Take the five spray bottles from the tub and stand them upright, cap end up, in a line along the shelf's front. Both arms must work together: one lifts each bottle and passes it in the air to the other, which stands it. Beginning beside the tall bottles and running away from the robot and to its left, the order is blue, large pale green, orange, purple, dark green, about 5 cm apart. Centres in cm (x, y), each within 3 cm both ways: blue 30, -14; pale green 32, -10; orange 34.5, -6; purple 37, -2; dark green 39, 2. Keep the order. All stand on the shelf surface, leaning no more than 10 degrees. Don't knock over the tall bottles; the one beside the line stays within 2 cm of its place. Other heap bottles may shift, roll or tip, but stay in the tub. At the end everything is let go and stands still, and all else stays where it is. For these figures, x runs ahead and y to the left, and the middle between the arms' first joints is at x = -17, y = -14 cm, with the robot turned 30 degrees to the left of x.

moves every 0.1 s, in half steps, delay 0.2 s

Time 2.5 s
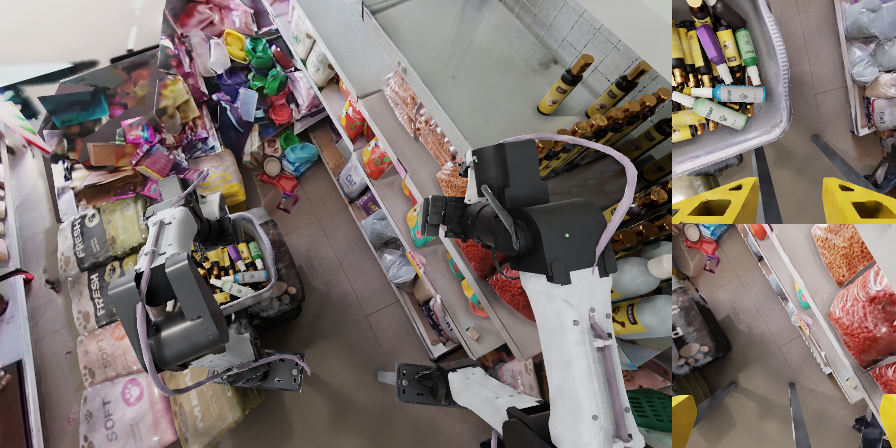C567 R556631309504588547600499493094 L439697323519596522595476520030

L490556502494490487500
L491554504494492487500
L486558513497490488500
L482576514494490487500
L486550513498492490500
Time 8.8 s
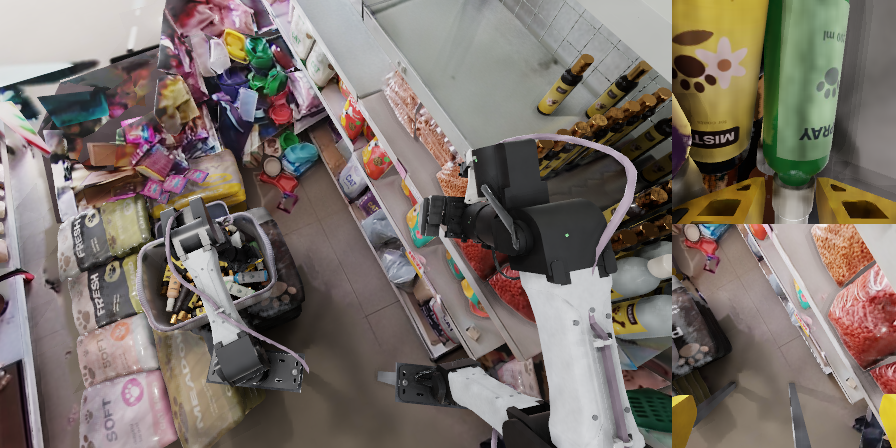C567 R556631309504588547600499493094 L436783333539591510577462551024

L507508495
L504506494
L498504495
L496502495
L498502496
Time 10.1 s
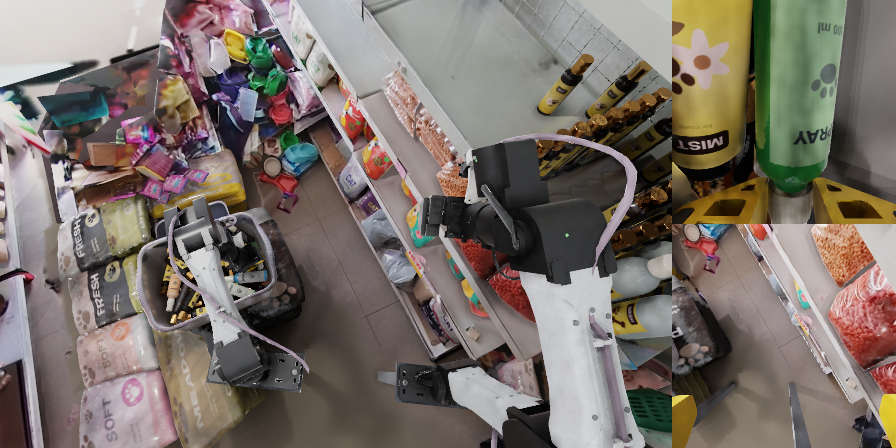C567 R556631309504588547600499493094 L438784333538592508579463549020

R494508501504492505460 L500480500
R489514500510486507460 L497460503
R483522497514478511483 L497430503
R479520492516474512500 L493404510
R478518490515472513500 L488392523504498500490
R472524491515472513500 L491384535503494497490
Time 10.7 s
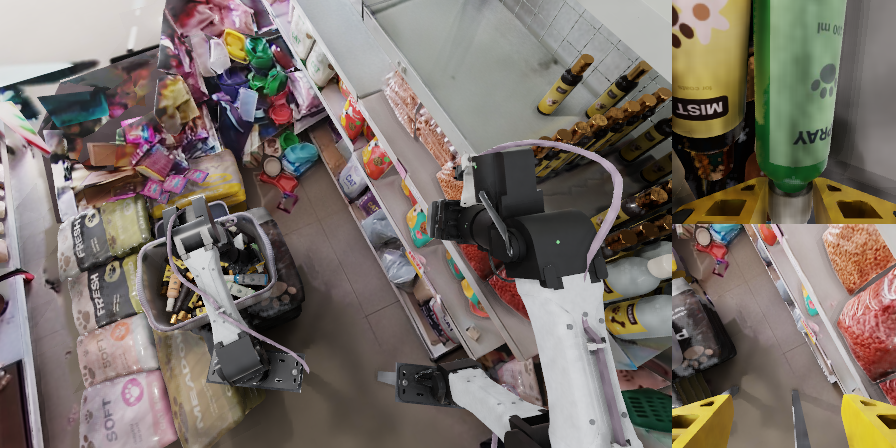C567 R555635310499586551600502499055 L439781330539592505579464550020

R469530494515470513500 L502382534498492490490
R465534491515470513500 L508382529494488487490
R474522492509478511500 L507408530500488489490
R474522490509478511500 L516408530499486487490
R472526495515476513500 L530400524495486483490
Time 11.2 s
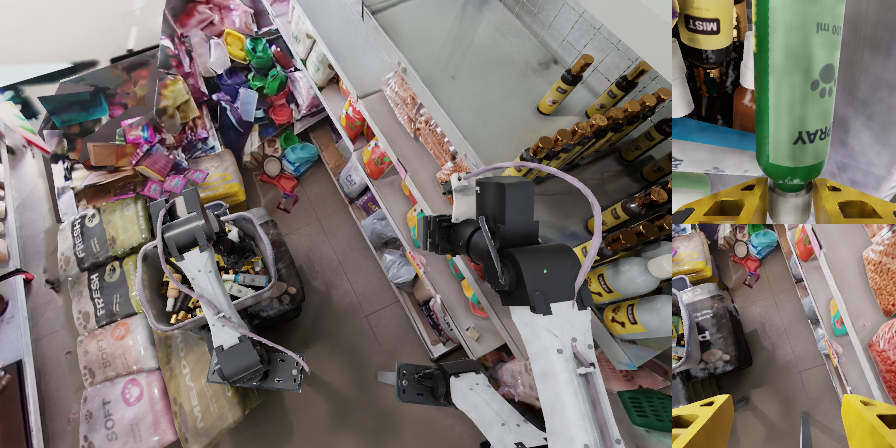C567 R550642310484580558598509515055 L439764329542591497576466555020

R466534493515474513500 L539388524492484482490
R474522492511478510500 L531406535502486486490
R473522492511478510500 L536408532502486486490
R470524496515476513500 L547404518494484481490
R465534491515474513500 L561396508488484479490
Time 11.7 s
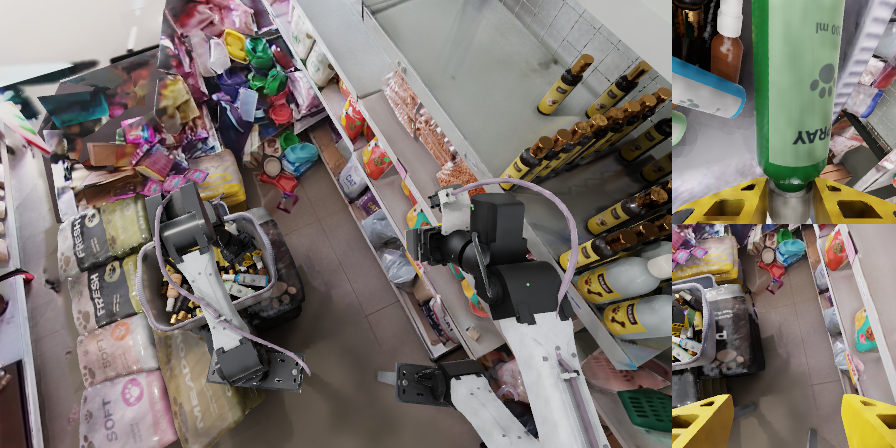C567 R546649310471574560595514528055 L443751328548587491570468563020

R474524490511478510500 L546414521497486484490
R474522490511478510500 L548414520497484484490
R472522495516476512500 L555410511494482481490
R466532493515474513500 L568400505488480479490
R471524489509478511500 L555416515495484483490
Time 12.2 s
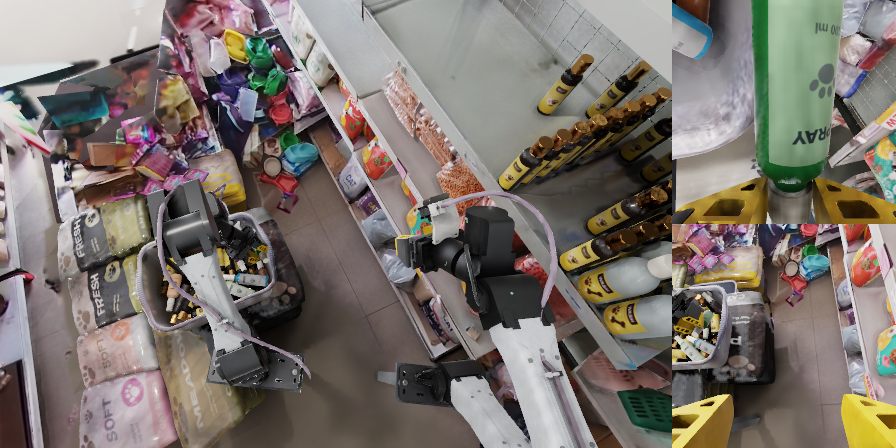C567 R541655311459567562590517541055 L451740326556582484564470571020

R471522489511478510500 L557418514495482483490
R471522493516476512500 L562414507491482480490
R467534490515474515500 L574404500488480477490
R473524488509478511500 L559420509494484481490
R473526488509476511500 L561420508494482481490
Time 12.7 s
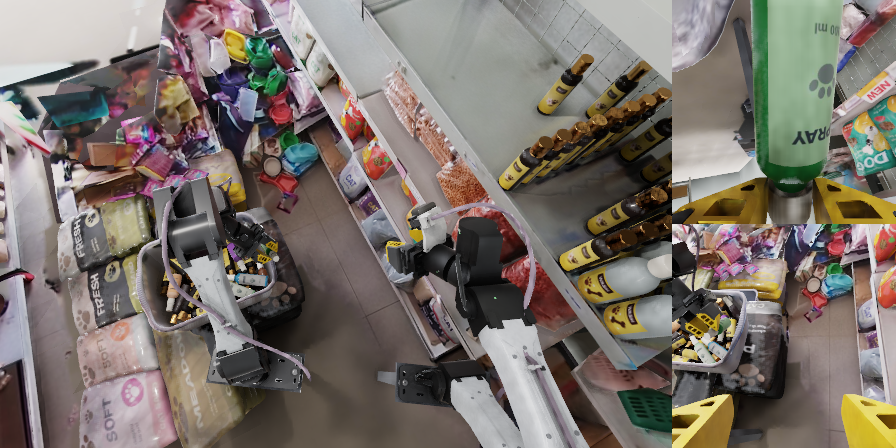C567 R536663311447559561583519553055 L461729323563574479557474578020

R469528494512476512500 L564416502489480481490
R467542490510474513500 L575404497486480478490
R474534485507478510500 L562418506491482480490
R472532486507476510500 L562418506491480480490
R469530490512474512500 L567416499488480477490
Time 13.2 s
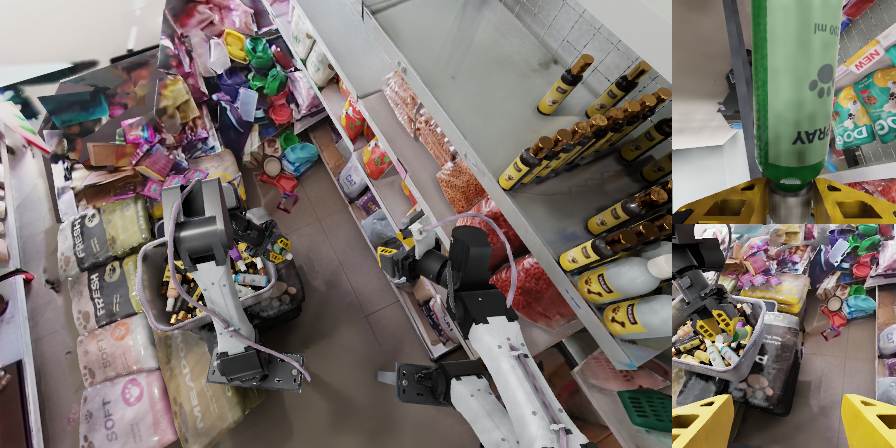C567 R531669311436550558574519564055 L471719321570567475550479584020

R467540489510472513500 L578404494483480477490
R473534484505478511500 L563418503491482480490
R475530483507478510500 L562418501488480479490
R472526486510474513500 L564414496486478478490
R469536485510472513500 L577404490481478476490
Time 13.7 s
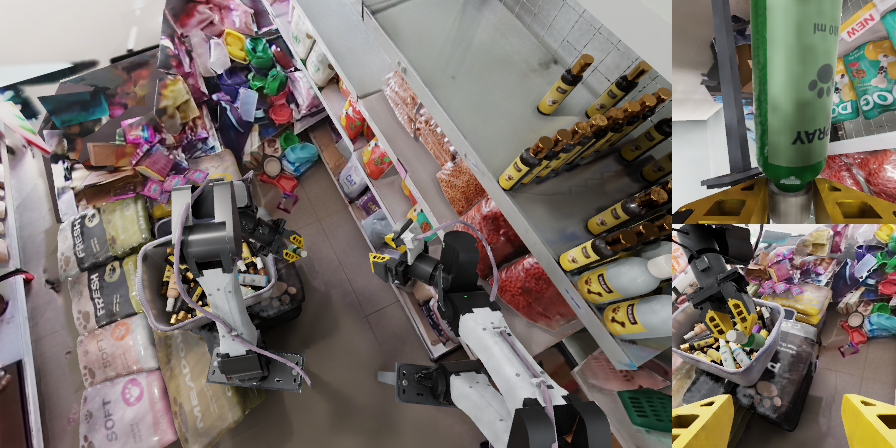C567 R527676311426541554564518574055 L481709319577559474543484589020

R476530480505476511500 L563416498486482478490
R478526479505476511500 L563414498485480476490
R477520482510474513500 L566412495482478475490
R475526483510472513500 L574404489480478474490
R482522479504478509500 L559416496486482478490
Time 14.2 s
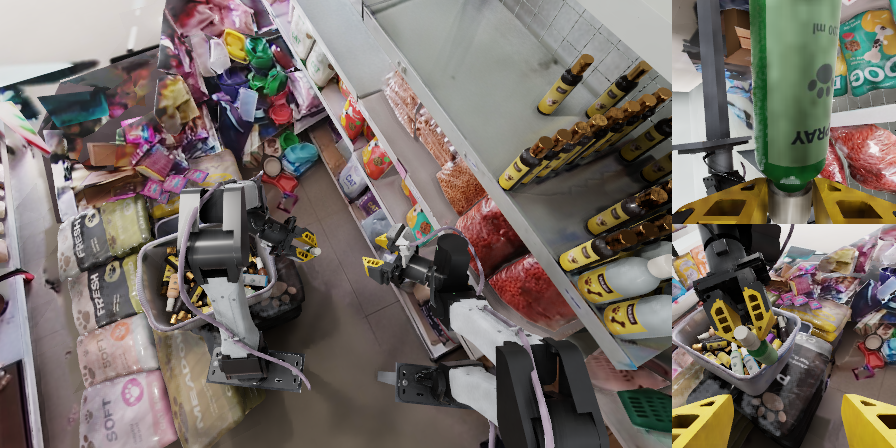C567 R523681311417532547553515583055 L491700316583549473535491593020

R485518480506476508500 L554420498483480477490
R486510484511476510500 L549426498483480477490
R487512486509476511500 L550426495483480477490
R488506488509480511500 L545428498483482477490
R490500491509484509500 L535434500486484478490
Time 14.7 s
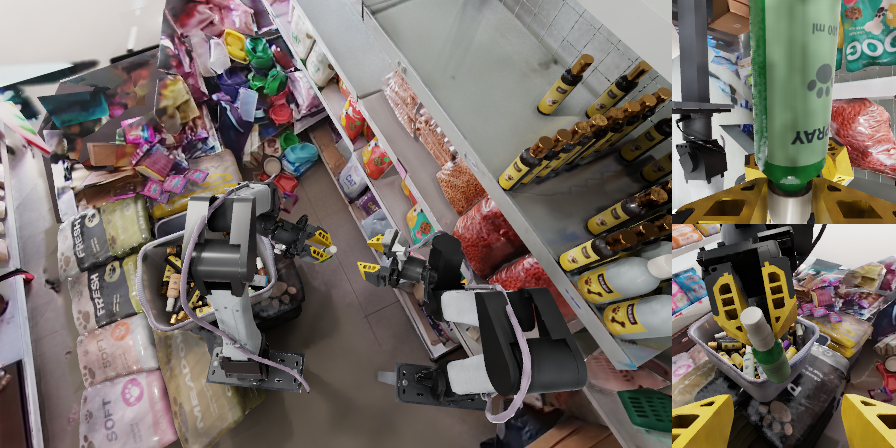C567 R520687310410524537541513590055 L501691313588540474528499596020

R492500492506486508500 L530440500488486479490
R494498496505486507500 L528444499491488480490
R495498498507488506500 L528444499492488482490
R495494502510488507500 L526444499492488482490
R496496502510488507500 L525444498490490483490
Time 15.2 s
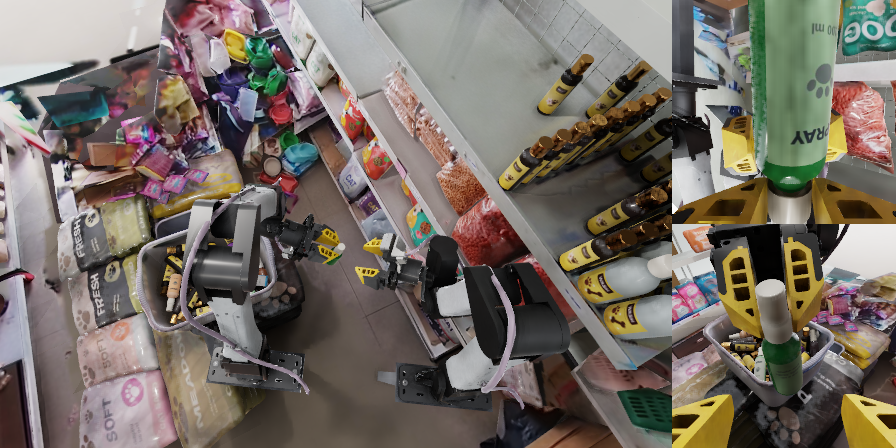C567 R518689308407519530533512594055 L506687313591534477523505597020

R496496500507488506500 L524444496489490481490
R498494501506492504500 L521448497495492483490
R498492501506494504500 L517452499497492484490
R499492503506496504500 L513456501498494486490
R499492503505496502500 L511458500498494486490
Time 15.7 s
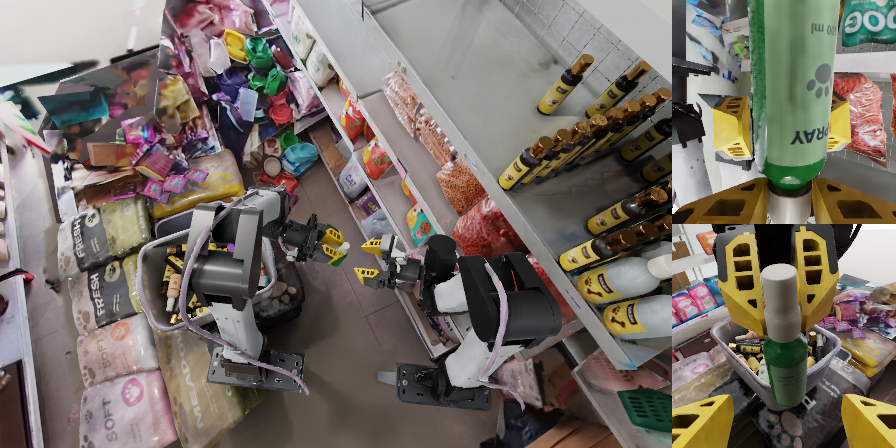C567 R517690308405516527529511595055 L508685312593530478521508598020

R499494503 L511458500499494487490
R501492502 L511458500499494487490
R501494502 L511464500499496487490
L506476499500498489490
L502490499499498494490
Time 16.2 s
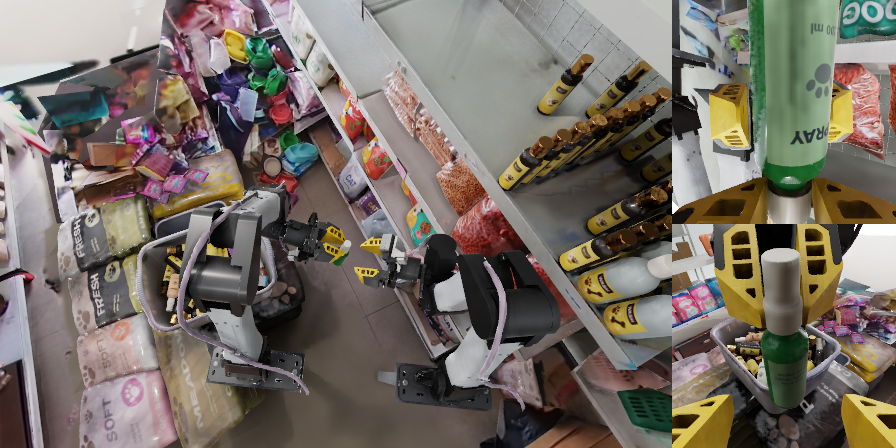C567 R517689309405515526527509596055 L509681312594528480519508598020

L501496502
hold
hold
hold
hold
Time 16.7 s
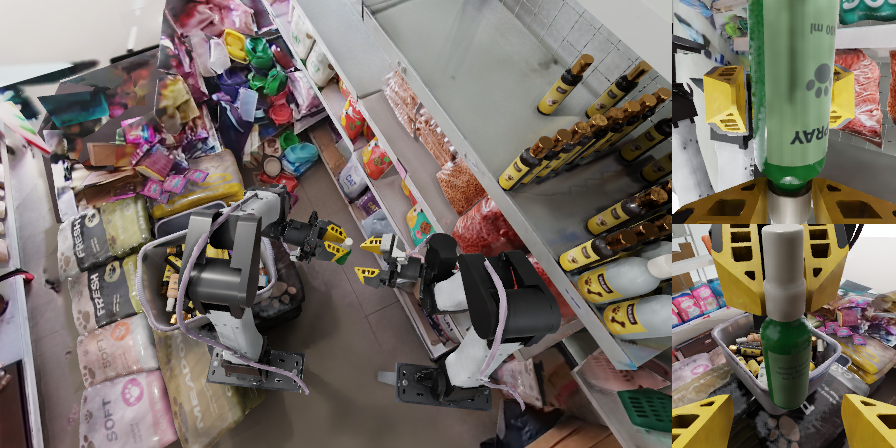C567 R517689309404515525527508596055 L510679312595524481518509598020

R483500505502494504500
R466502508504490505500
R468506507500492504500
R464510498493492503500
R468510501493496503500
R467510504495496502500
R471512504492500501500
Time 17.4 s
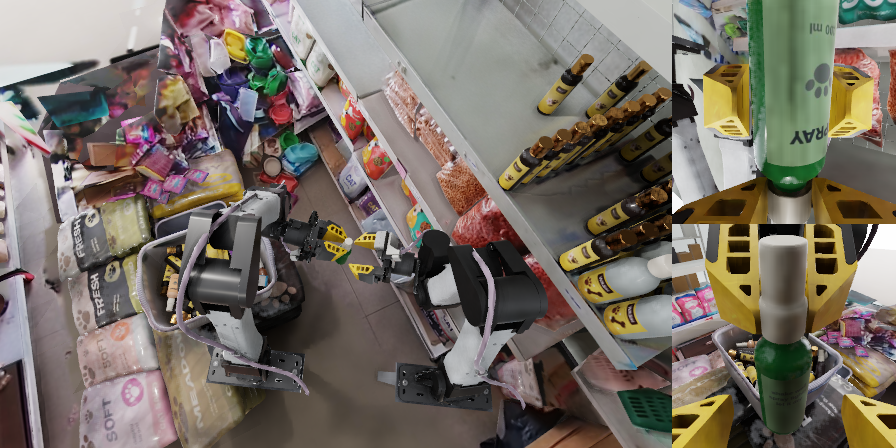C567 R513688311403511521522504598055 L510679312595524481518508598020

R476510506494500501500
R479510507494502501500
R479512507494504501500
R478512505494504501500
R480512504493504499500
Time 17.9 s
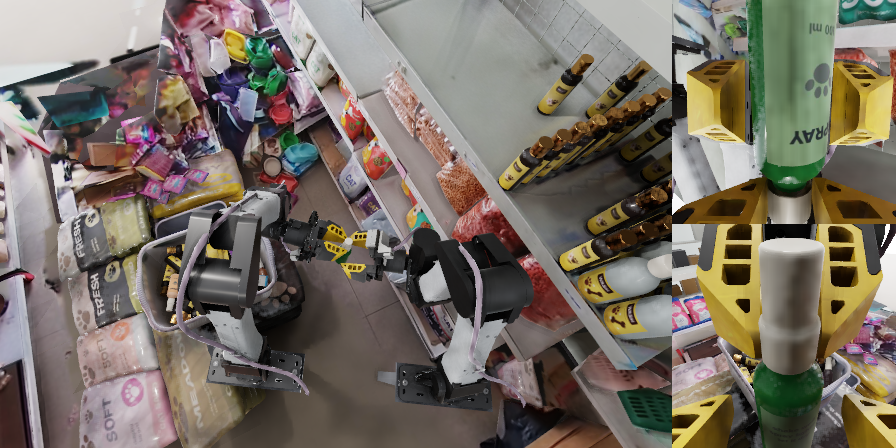C567 R508688311402509518518503598055 L510679312595524481518508598020

R487510506493506499500
R493510505495506498500
R495510504495504498500
R495510502495504498500
R495508502496504500500
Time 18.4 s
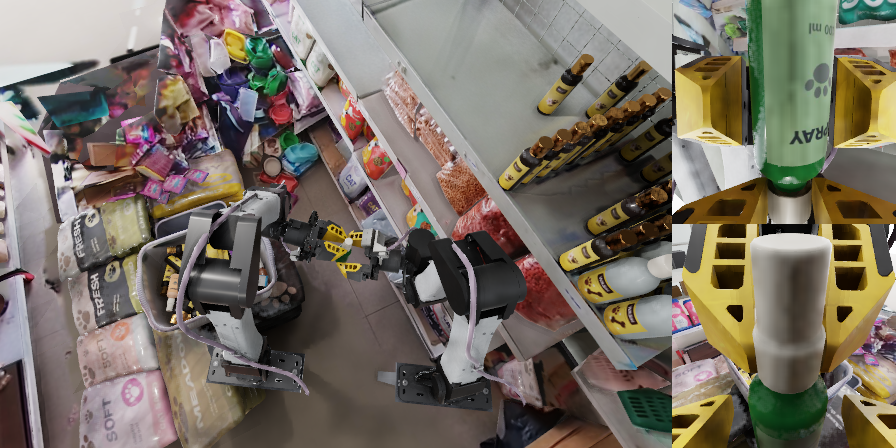C567 R506689312402510518518504598055 L510679312595524481518508598020

R496508500
R498506501
hold
hold
hold
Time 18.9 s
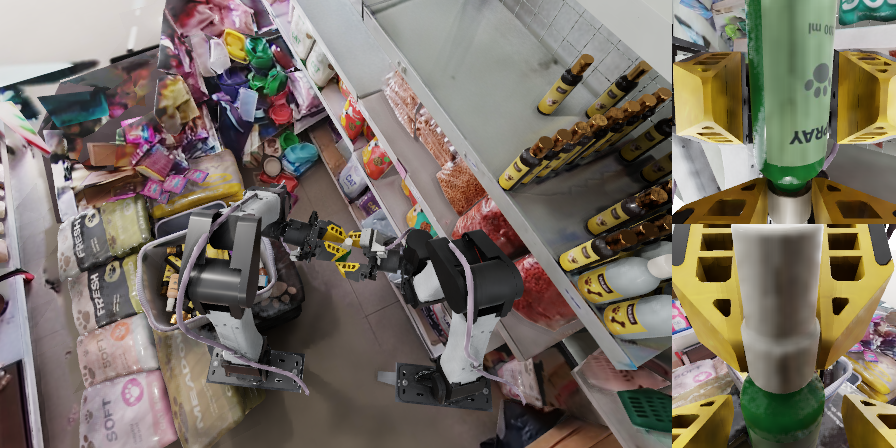C567 R505690312402510519520506598055 L510679312595524481518508598020

hold
R501500497500500500460
R501500497500500500460
R499502498500500500468
R501502497500500500472
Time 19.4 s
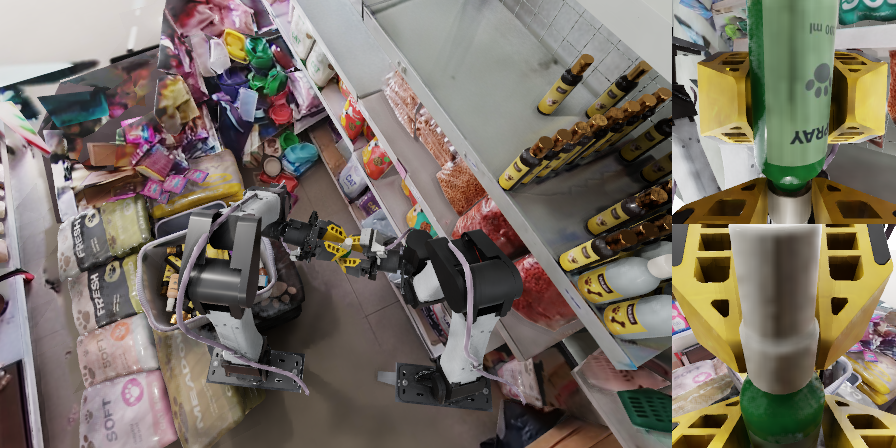C567 R505690312402510519520506598031 L510679312595524481518508598020

R501502497499500498472
R501500497499500498472
R502500499 L499500498498500501532
L500498500499500498532
L502498499499500498523
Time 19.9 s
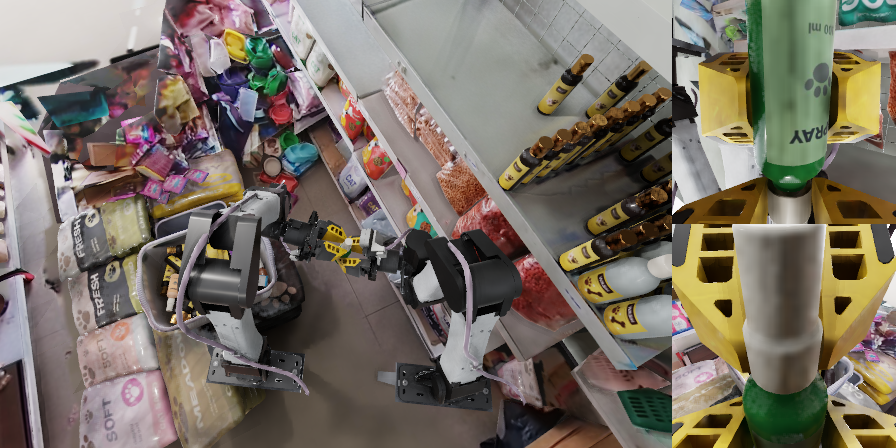C567 R505690312402510519520507598029 L510679312595525480518508598024

R500492500
R500492500
R501492502
R510488502 L488496503
R521488502 L476494506
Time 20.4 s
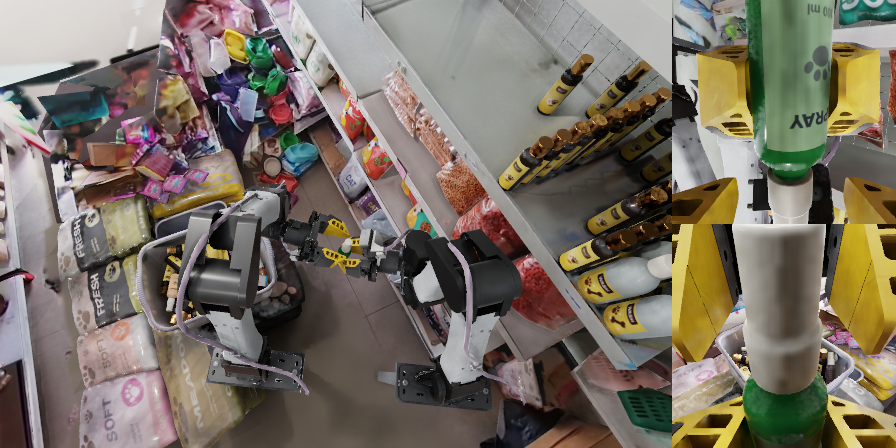C567 R505691312403511520520508598029 L510679312595524481518508598051

R534478507503504503490 L453498518508504503500
R543468509503506503490 L434504534518506505500
R543456518501516502490 L424534536526516515500
R539446524502524499490 L423556530532526523500
R532450527502526499490 L432562519529528526500
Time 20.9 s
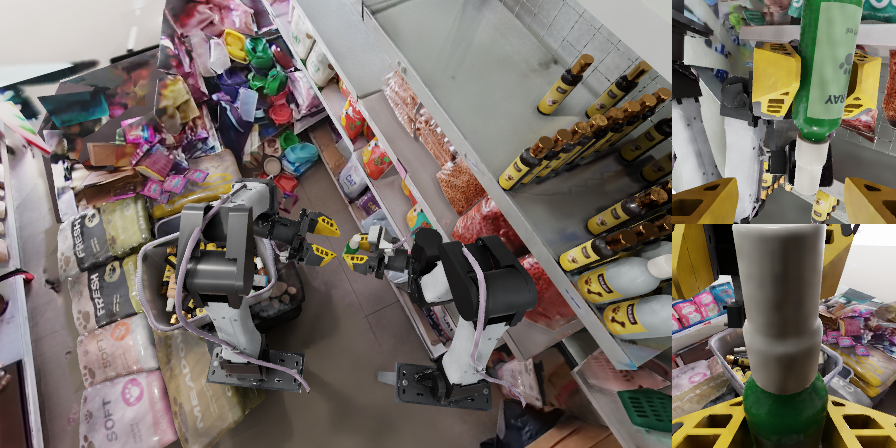C567 R511687314404511525525507596029 L503675313595523480517515597051

R530452539500532500490 L433572512522530530479
R530452548496538500490 L432580510516530532479
R530454548494538501490 L435580511513528529490
R530448552496540500490 L433582512512528532500
R529446560494542501490 L432586515515528533500
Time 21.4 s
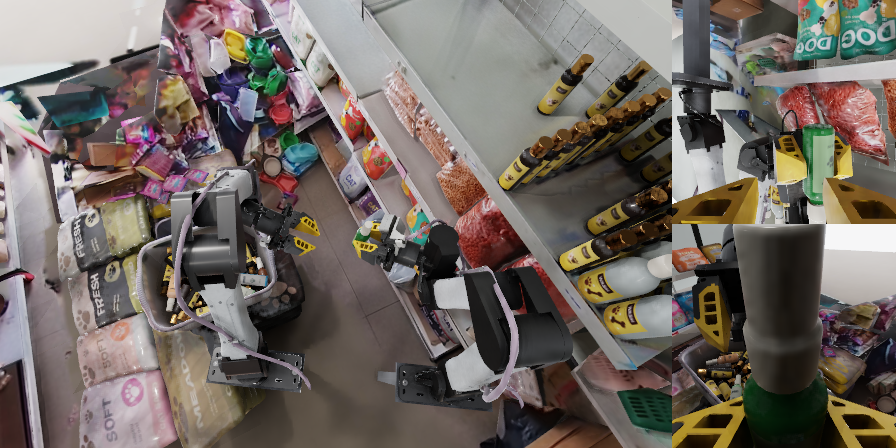C567 R516676319409512540541505591029 L491685317588539473528503596030

R527442560498540501490 L434582514512526532500
R526430567503542501490 L431584513510526533500
R524426568503542501490 L428586515510526533500
R521428563503538501490 L431580513509524531500
R522422565505540502490 L431582511510526533500
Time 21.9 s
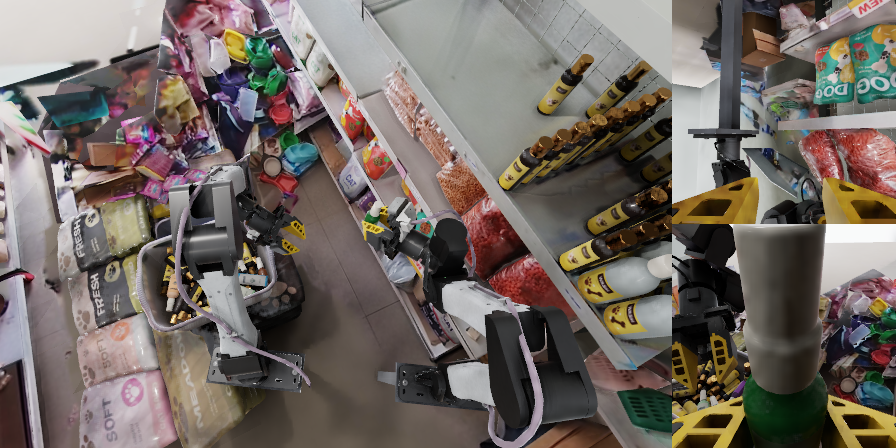C567 R521668327422517560562507578029 L481698320577555466540500591030

R525420566505542502490 L427584513511526535500
R523424562505540502490 L431578513507524532500
R526418563505542502490 L427580513507524532500
R527414565505544502490 L423584514508526534500
R524416559508540503490 L430578514507524532500
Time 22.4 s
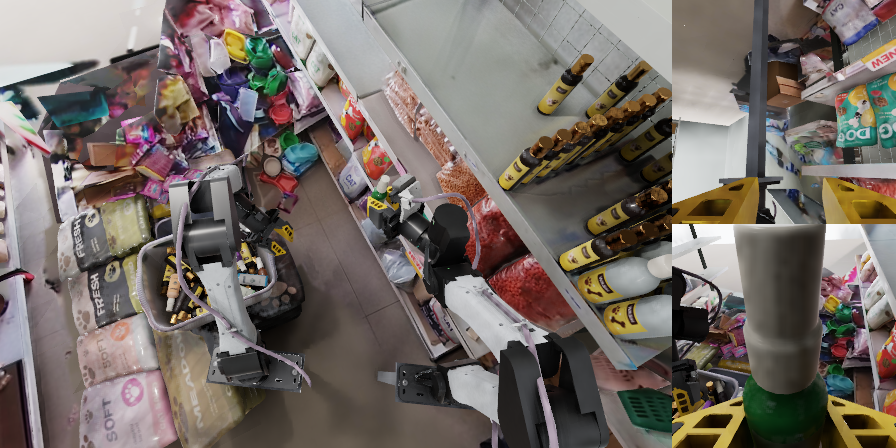C567 R525658336438520576578506563029 L471710323562569463552500586030

R529410561510542502490 L426578511507524532500
R531410561505546502490 L423582514508526534500
R529416555508542503490 L429574512507522532500
R530410559511544504490 L426576511506524532500
R536416561506546504490 L422578513506524534500
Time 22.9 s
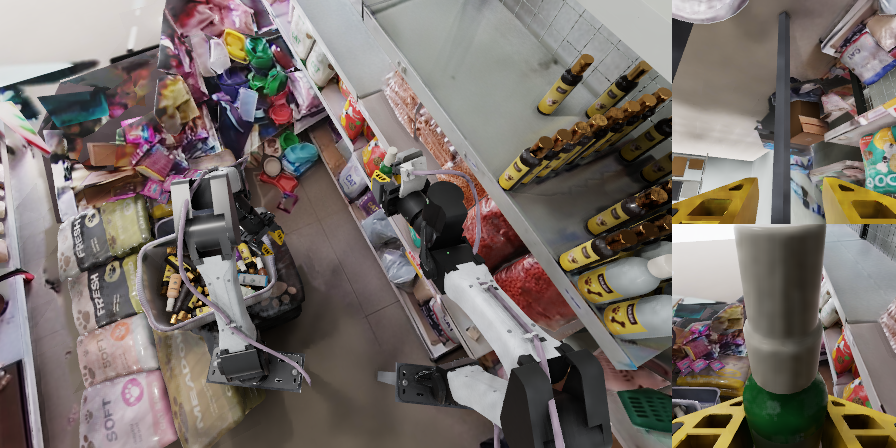C567 R528647345458522588590503543029 L461723326546580462562502579030

R531430556503540503490 L428572510505522531500
R533434560503542503490 L425574509506522532500
R536436563502546504490 L421578513508524534500
R531442556503540503490 L428568510505522531500
R536436556506542504490 L426570506503522531500
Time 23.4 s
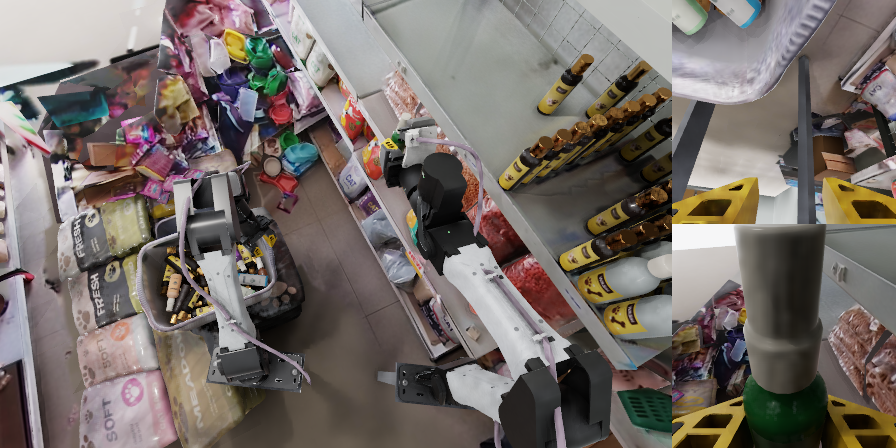C567 R533634354480521596598501520029 L452735329529589465570505571030

R539436559503546503490 L422574513506522534500
R535444554503540503490 L429566512505520531500
R541442554505542502490 L428562506501520532500
R547442556503544503490 L425564509505522535500
R540450550506540504490 L432558508505518531500
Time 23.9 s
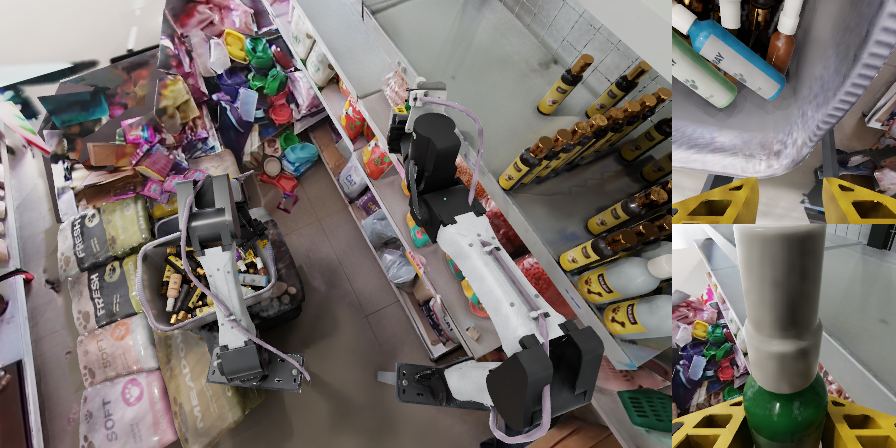C567 R540623364504522597600498496029 L443746331512594469577511563030

R543456547506532504490 L436552500500518530500
R545464543504524505490 L443550495500518530500
R541466543504518505490 L447548493500518529500
R544474540504514505490 L454544481497516528500
R537482534504510505490 L462540473494514527500
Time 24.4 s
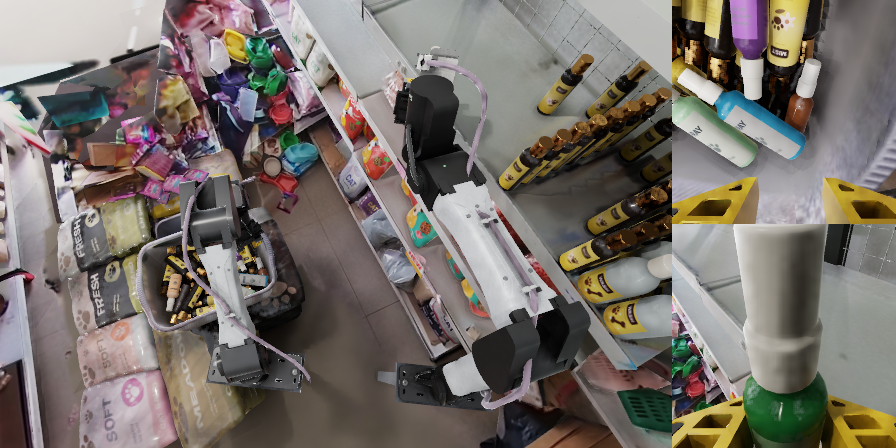C567 R546615372521522595598497479029 L435754336496597478581516557030

R531488530504506505490 L466538472492514526500
R522492530504502505490 L470534472491512524500
R514494527 L473530473491510519500
R511494526 L475528474492508517500
R511494526 L478530475492506517500
